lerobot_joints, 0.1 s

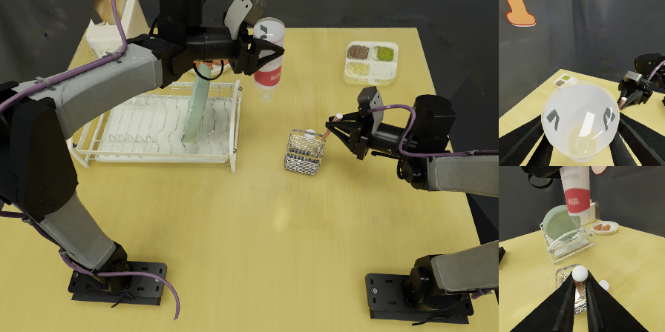R joints 6 88 27 40 -54 -10, 328 -140 169, 47 86 -21, 86 -50 -13, 12. L joints -24 101 80 1 41 13, 420 2 307, 37 -89 -26, -92 -39 2, 56. Camera -74 7 710, 47 5 -88, 5 -100 -3
{"right_j1.pos": 6.0, "right_j2.pos": 87.8, "right_j3.pos": 27.0, "right_j4.pos": 39.8, "right_j5.pos": -53.8, "right_j6.pos": -9.7, "right_grip.pos": 14, "left_j1.pos": -24.0, "left_j2.pos": 101.2, "left_j3.pos": 79.5, "left_j4.pos": 1.3, "left_j5.pos": 41.4, "left_j6.pos": 13.0, "left_grip.pos": 63}

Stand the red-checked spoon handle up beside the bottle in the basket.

{"right_j1.pos": 6.0, "right_j2.pos": 87.8, "right_j3.pos": 27.0, "right_j4.pos": 39.8, "right_j5.pos": -53.8, "right_j6.pos": -9.7, "right_grip.pos": 0, "left_j1.pos": -29.2, "left_j2.pos": 98.4, "left_j3.pos": 73.8, "left_j4.pos": 5.7, "left_j5.pos": 35.9, "left_j6.pos": 10.2, "left_grip.pos": 50}
